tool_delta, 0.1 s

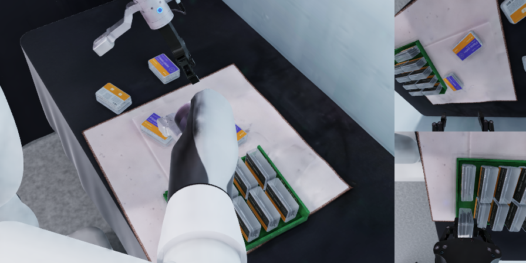R 8 811 434, 0 100 0, 89 0 46, 29. L -11 735 753, 46 87 -18, -12 26 96, 69. Camera 932, 0 79 61, 100 0 0

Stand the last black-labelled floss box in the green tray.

R500501500500500500471 L500502500500500500501
